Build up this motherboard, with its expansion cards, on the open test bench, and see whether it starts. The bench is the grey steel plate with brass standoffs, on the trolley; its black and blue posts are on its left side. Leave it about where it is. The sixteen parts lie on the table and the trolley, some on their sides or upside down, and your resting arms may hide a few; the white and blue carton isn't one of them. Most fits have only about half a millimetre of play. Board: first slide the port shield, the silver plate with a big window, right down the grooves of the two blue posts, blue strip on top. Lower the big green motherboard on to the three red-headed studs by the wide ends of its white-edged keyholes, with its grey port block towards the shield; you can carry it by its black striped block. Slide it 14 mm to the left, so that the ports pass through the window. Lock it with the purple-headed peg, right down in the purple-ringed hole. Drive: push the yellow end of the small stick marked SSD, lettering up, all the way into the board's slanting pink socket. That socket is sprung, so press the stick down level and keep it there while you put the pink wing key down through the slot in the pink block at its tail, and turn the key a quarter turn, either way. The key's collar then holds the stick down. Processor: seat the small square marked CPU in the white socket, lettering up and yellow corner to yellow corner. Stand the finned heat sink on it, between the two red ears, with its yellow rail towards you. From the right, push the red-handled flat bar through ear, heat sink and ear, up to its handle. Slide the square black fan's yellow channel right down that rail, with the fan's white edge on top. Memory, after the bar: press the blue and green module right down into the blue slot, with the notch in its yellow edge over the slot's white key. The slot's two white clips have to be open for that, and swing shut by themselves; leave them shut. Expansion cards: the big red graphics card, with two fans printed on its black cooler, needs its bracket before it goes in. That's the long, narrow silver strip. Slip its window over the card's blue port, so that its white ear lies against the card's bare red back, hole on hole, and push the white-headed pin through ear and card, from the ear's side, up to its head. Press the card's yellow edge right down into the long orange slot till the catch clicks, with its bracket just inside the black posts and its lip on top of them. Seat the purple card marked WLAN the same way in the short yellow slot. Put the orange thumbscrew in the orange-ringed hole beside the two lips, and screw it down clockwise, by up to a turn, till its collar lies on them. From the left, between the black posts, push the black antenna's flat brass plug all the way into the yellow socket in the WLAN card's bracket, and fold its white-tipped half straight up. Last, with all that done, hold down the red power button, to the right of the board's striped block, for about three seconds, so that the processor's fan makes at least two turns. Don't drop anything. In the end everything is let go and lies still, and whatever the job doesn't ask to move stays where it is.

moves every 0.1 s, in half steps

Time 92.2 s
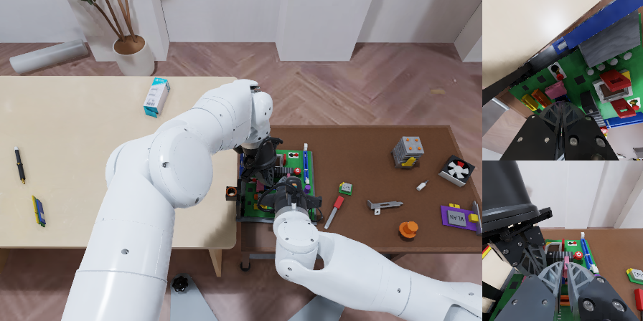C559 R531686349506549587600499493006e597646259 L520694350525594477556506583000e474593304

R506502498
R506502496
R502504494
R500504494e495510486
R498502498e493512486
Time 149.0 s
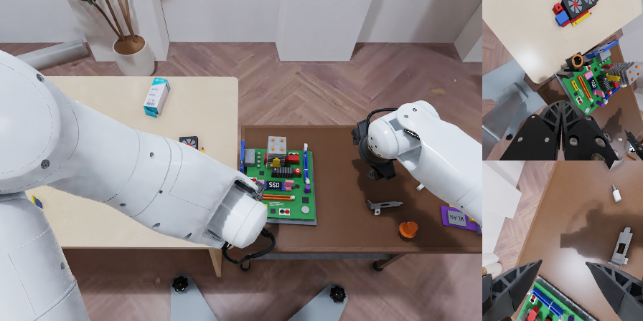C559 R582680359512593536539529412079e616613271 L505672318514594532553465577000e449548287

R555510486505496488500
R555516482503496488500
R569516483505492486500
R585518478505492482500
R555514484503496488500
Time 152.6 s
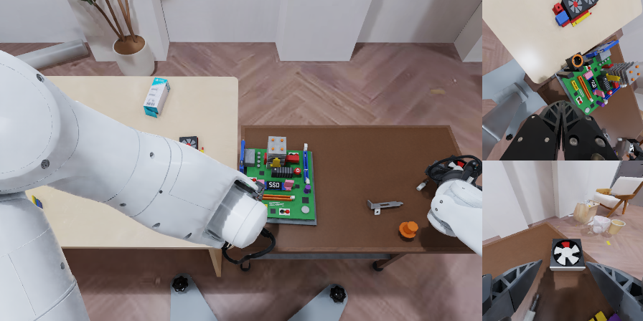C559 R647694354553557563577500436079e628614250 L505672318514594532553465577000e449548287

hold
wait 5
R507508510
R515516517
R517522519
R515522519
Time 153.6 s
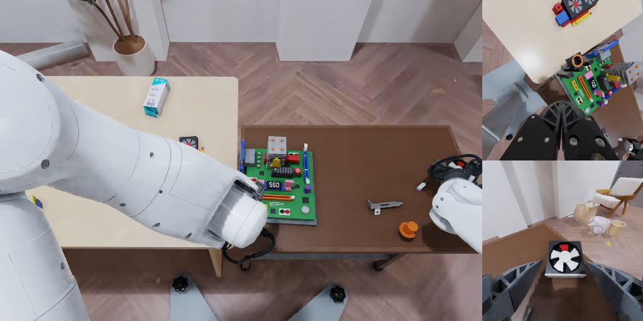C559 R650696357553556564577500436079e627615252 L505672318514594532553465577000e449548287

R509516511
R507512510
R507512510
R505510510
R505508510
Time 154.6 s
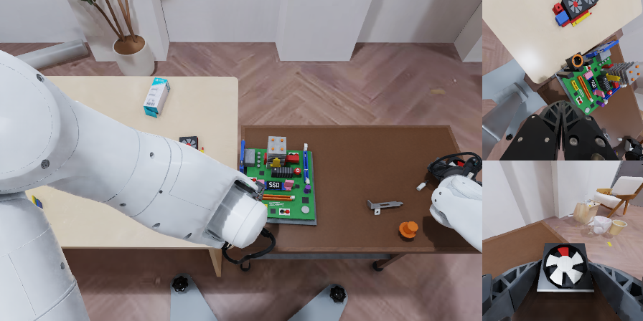C559 R654701361553556563577500436079e623619256 L505672318514594532553465577000e449548287

R500502504500500500460
R496500502500498500460
R496500502500500500460
R496500502500500500460
R498500502500500500460
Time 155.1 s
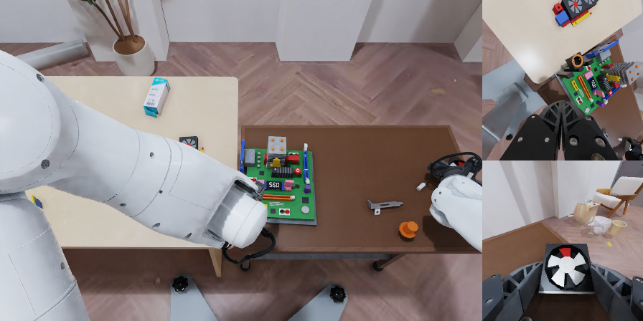C559 R655702361553556563577500436064e623619257 L505672318514594532553465577000e449548287

R498500502500500500460
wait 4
L501496512499494492500
L502490524499486486500
L499486538497478482500
L501484544495476478500
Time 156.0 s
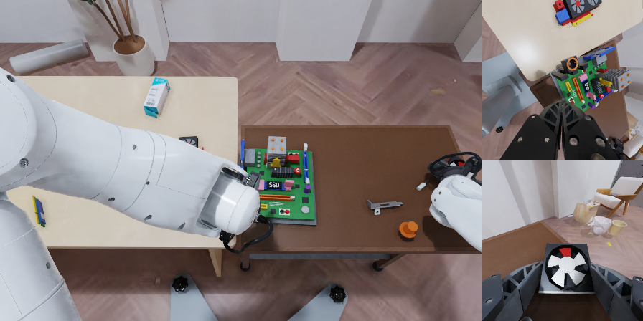C559 R655702361553556563577500436064e623619257 L506670323520592533541462583000e444549287

L499482548494474476500
L499480548492472474500
L499480550490472475500
L499480552492472476500
L499480552490472475500
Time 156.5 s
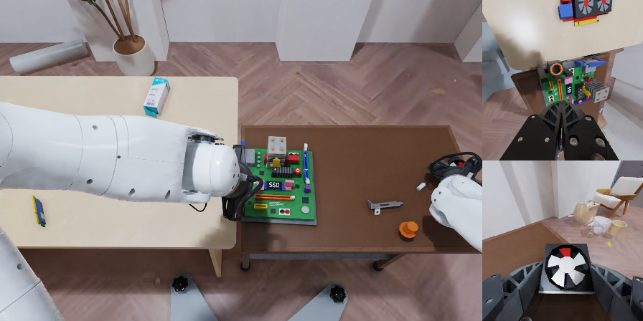C559 R655702361553556563577500436064e623619257 L506665335533589532510463592000e433554285

L501480550490474475500
L499478552490474475500
L501478550488474475500
L499480552486474475500
L501480550486476475500
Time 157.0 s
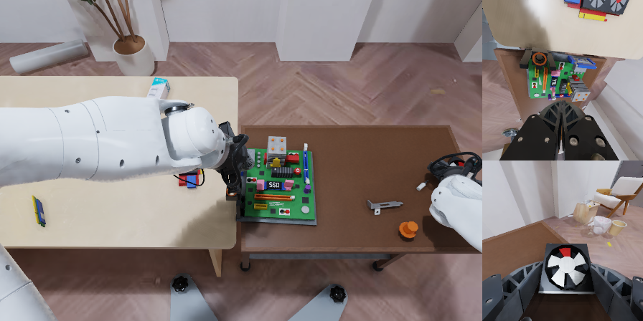C559 R655702361553556563577500436064e623619257 L506659347545584531481475595000e428560285

L499480552486476475500
L499480552484476477500
L499480552484476477500
L499480552484476475500e489534509
L497480552482476475500e491534511
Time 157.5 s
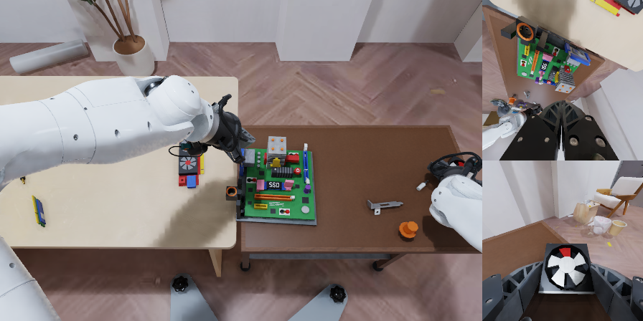C559 R655702361553556563577500436064e623619257 L507654360556577530458496591000e426566287

L497480550480476475500
L499480552480478477500
L499484548483482479500
L498490532489488487500
L498492524491490491500
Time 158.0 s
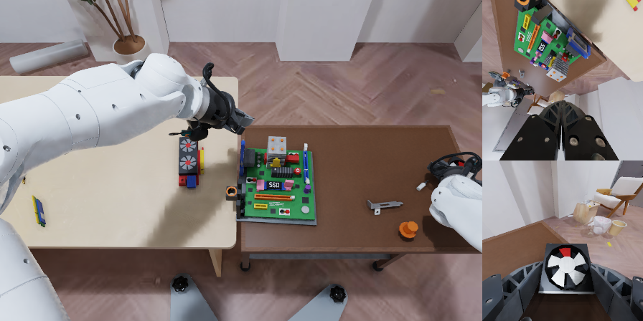C559 R655702361553556563577499436064e623619257 L507650370565571528445518582000e427571290

L502490524489490489500
L500492526491490489500
L499496520493492490500
L499498510496496494500
L499496510496496496500
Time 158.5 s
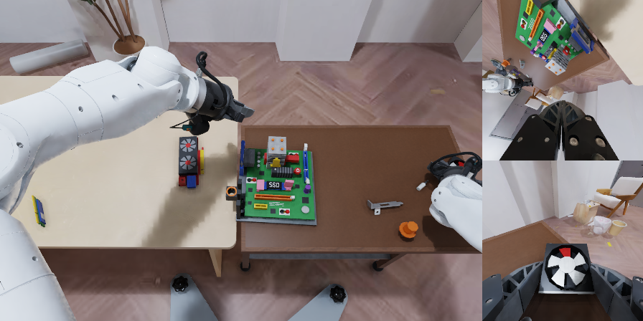C559 R655702361553556563577499436064e623619257 L507648375568567528442527577000e428574292

L501494512494494494500
L501494514494494494500
L501496514494496494500
L501498510496496494500
L498500506
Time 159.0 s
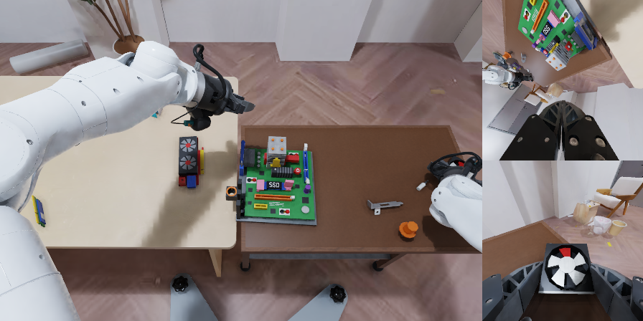C559 R655702361553556563577499436064e623619257 L507646377570565528440534573000e430575293

hold
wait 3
R498478500
R498456500
R500452504496490494490
R503460508491482487490
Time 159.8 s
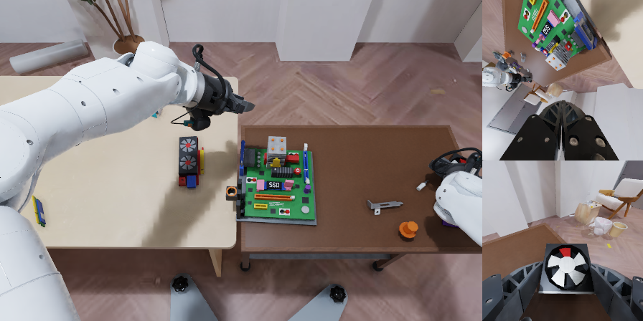C559 R653697361552558563579497438064e625616255 L507647378570565528440534573000e430575293

R496470504485478481490
R490472503483476479490
R484470503483474479490
R480470503483474479490
R474470504485474479490
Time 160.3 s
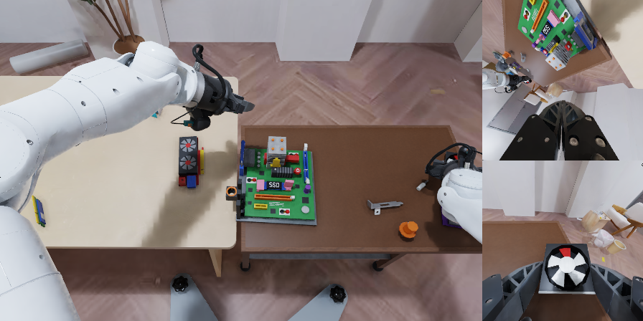C559 R649692361547560565588470463064e627611254 L507647378570565528440534573000e430575293

R470470502485474479490
R464470500485474479490
R460468503485474479490
R456468503485472479490
R454468501487472479490
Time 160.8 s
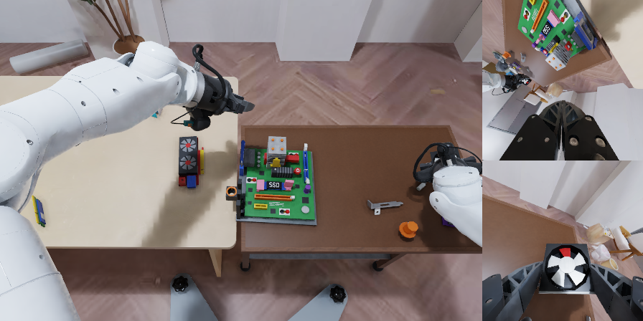C559 R638687360543562566586449492064e629608253 L507647378570565528440534573000e430575293

R448470499487474479490e504496494
R444470500487472479490e502498496
R438474498487472481490
R440478496485472479490
R436470502487472479490
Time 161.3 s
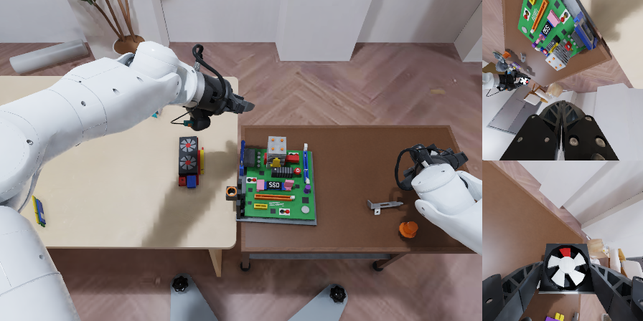C559 R624681358539563567572434521064e629606253 L507647378570565528440534573000e430575293

R432468503489472479490
R426470503489470479490
R426472501489470479490
R454478503495482488490
R454478503495484488490
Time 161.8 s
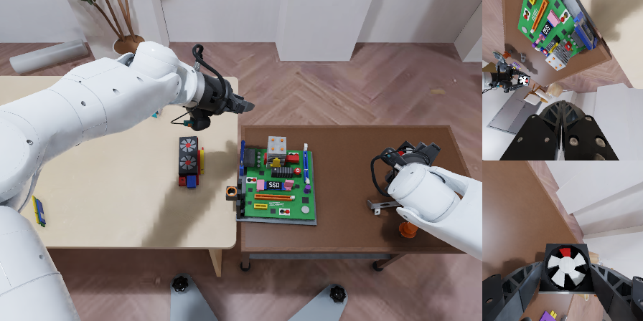C559 R608677358535565568553427543064e627603257 L507647378570565528440534573000e430575293

R442476502491478481490
R448480505493482488490
R450478505495482486490e490470529
R442476502493476480490e479440547
R448478503495480486490
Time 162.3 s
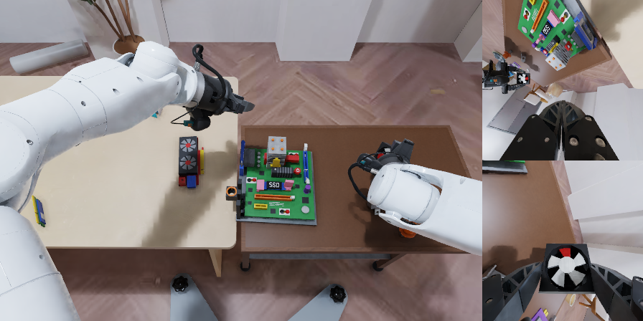C559 R594674357531566568534425557064e624597265 L507647378570565528440534573000e430575293

R454472505497480484490
R442476502493476480490
R450476505495480486490
R452476505495480486490
R440480500493476480490e447434546
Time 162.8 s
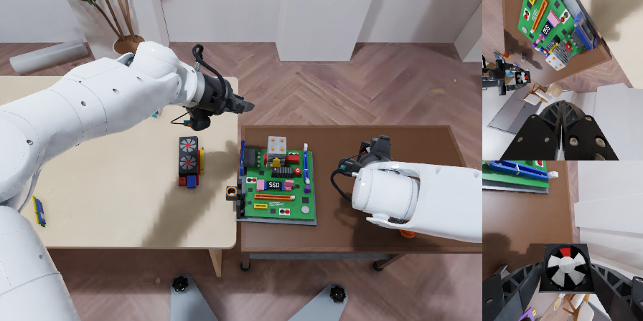C559 R582671356528567569512427567064e616584275 L507647378570565528440534573000e430575293

R450480503497480484490e450442537
R452476507497480484490
R442480502493476480490
R452480503497480486490
R454482503497480486490e439448522
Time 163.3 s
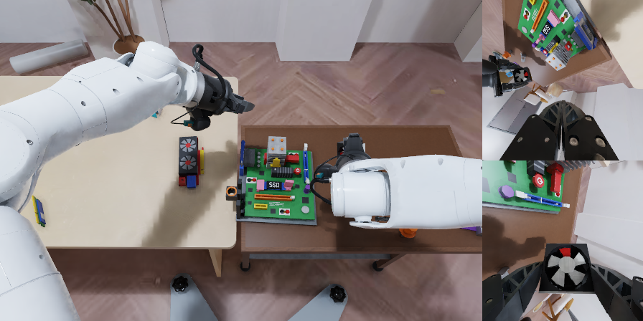C559 R569668356525568569490431571064e603573283 L507647378570565528440534573000e430575293

R440484500493474480490e416434528
R424474505494466474490
R428478503494468474490
R432482503492468476490
R432482505494468476490e390442499
